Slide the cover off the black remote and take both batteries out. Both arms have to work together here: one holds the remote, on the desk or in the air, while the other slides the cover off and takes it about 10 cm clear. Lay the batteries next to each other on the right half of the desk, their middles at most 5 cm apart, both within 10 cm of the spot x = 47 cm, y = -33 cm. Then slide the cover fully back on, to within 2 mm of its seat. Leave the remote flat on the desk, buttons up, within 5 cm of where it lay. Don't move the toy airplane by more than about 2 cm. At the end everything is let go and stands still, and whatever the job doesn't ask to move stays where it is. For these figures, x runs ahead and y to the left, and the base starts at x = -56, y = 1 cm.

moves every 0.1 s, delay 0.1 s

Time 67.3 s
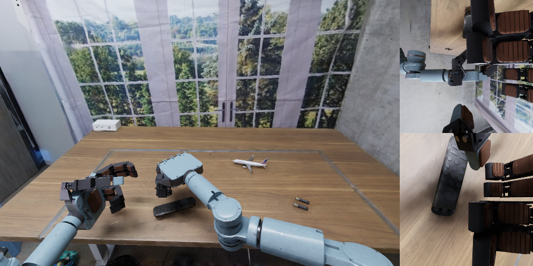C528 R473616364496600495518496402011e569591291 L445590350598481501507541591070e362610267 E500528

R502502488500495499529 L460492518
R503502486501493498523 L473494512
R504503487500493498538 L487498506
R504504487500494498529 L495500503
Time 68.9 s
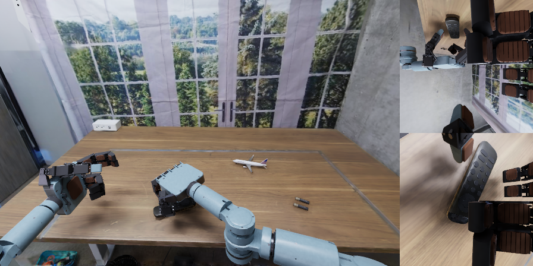C528 R475622355502600496532495405070e576598289 L431587357598482501506541591070e349595267 E500528

R501503500500499499496
R502506501501498499500
R503511502501498500500
R504515502500497500500
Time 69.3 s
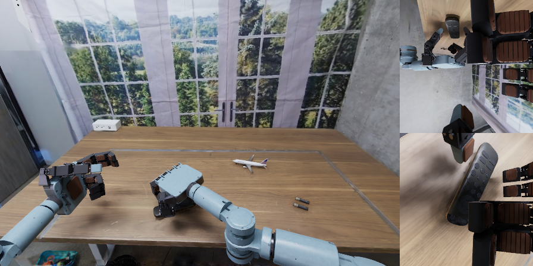C528 R474624354502600497535496406068e576599289 L431587357598482501506541591070e349595267 E500528

R503514502
R501512502
R500507501500500500494
R500503500500500500494
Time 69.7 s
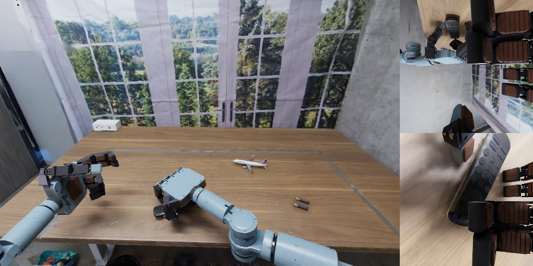C528 R476628356502600497536496407066e576602287 L431587357598482501506541591070e349595267 E500528

R500502500500500500477
R500501500500500500479
R500501501500500500467
R499501501499500500472
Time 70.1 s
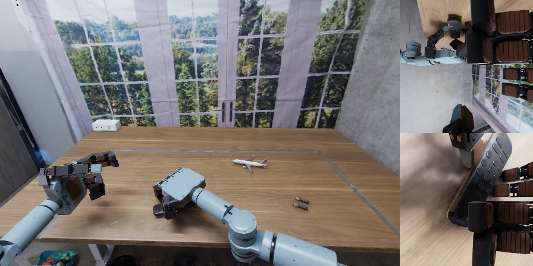C528 R475628356502600497536497407040e575602286 L431587357598482501506541591070e349595267 E500528

R500499500499500499480
R500497499500500500485
R498494503500502500485
R496492507500505500486
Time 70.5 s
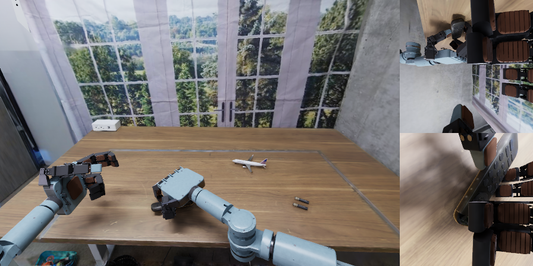C528 R475628356502600496536495407030e574601286 L431587357598482501506541591070e349595267 E500528

R492493513501509500490
R488496516500512500490
R489498513500510500490
R492498509501507500490
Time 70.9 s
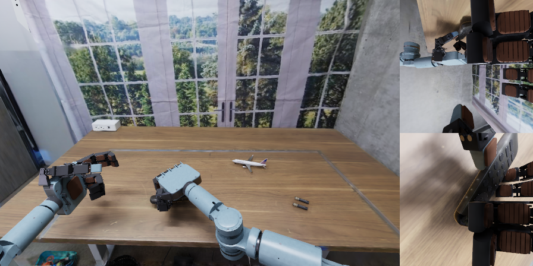C528 R472626362502600495522495403030e567597285 L431587357598482501506541591070e349595267 E500528

R497500505501503499490
hold
hold
hold
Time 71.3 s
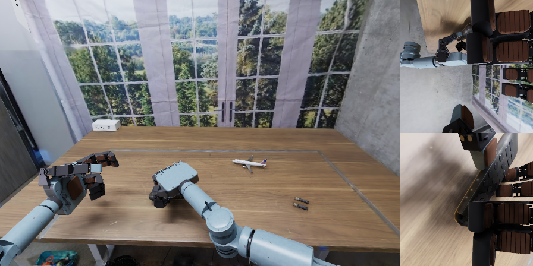C528 R471626364501600496518496402030e562595284 L431587357598482501506541591070e349595267 E500528

hold
R500501500
R500503500
R500506500
R500508500
R500507500
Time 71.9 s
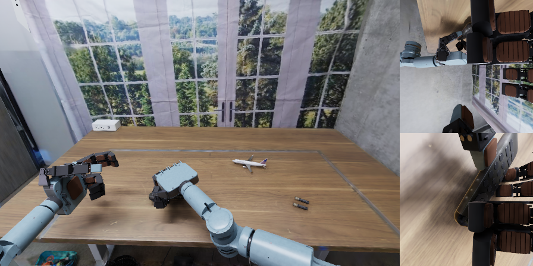C528 R471628364501600496518496402030e562595284 L431587357598482501506541591070e349595267 E500528

R501505500
R501502500500500500505
hold
R499501500499500500516
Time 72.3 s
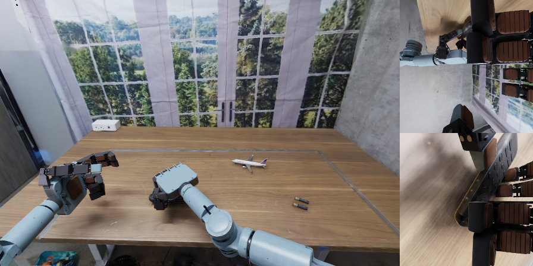C528 R471628364502600497518497402030e561595284 L431587357598482501506541591070e349595267 E500528

R499500500499500500516e502495504
R500500500500500500529e503495505
R501500501501500499523
R501494501500500500525
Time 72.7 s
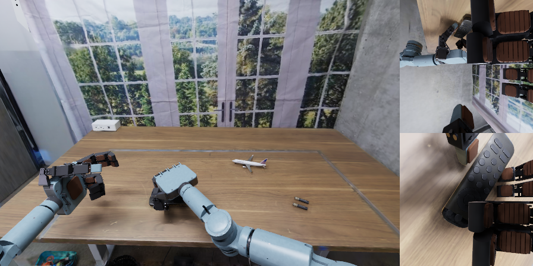C528 R470628364502600496518496402054e562594285 L431587357598482501506541591070e349595267 E500528

R501489500499500501517
R506482498500500501508
R510476496
R524475491
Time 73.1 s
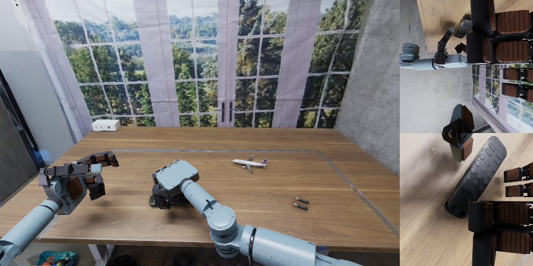C528 R472623363503600497518497402074e566595286 L431587357598482501506541591070e349595267 E500528

R536475487
R542478485
R543480484
R532487487
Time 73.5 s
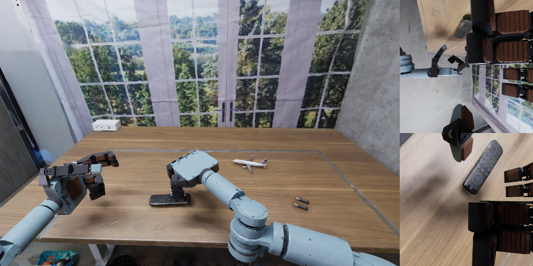C528 R488611359501600498518498402074e581598291 L431587357598482501506541591070e349595267 E500528

R520494490
R508500493e505505498
R501504496e498505497
R497506495
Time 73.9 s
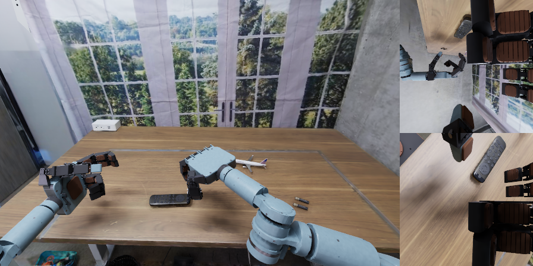C528 R497606357501600498517497401074e589600291 L431587357598482501506541591070e349595267 E500528

R498505496
R498505496
R498506496
R498504497
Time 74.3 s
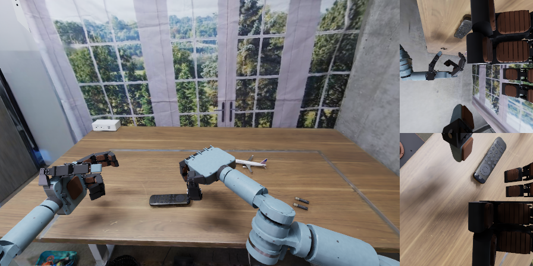C528 R496607357501600497517497402074e589600291 L431587357598482501506541591070e349595267 E500528

R499502498
hold
hold
hold
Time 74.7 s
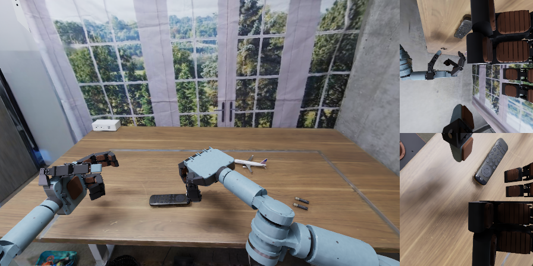C528 R496608356501600496518496402074e589600291 L431587357598482501506541591070e349595267 E500528

hold
hold
hold
hold
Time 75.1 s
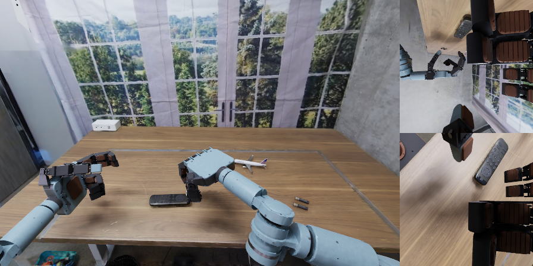C528 R496608356501600496518496402074e589600291 L431587357598482501506541591070e349595267 E500528

hold
hold
hold
hold
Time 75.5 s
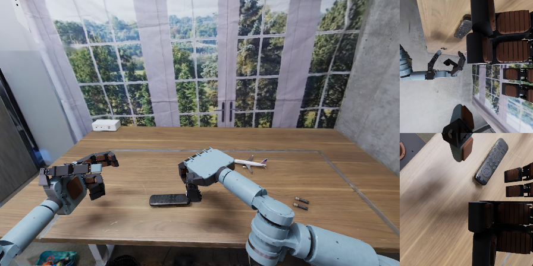C528 R496608356501600496518496402074e589600291 L431587357598482501506541591070e349595267 E500528

hold
hold
hold
hold
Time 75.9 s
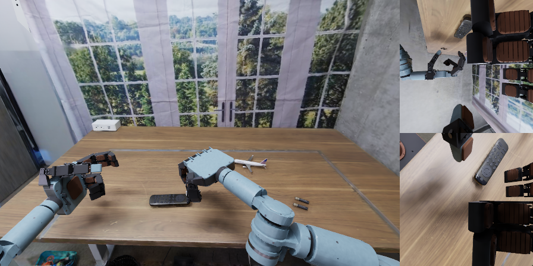C528 R496608356501600496518496402074e589600291 L431587357598482501506541591070e349595267 E500528

done
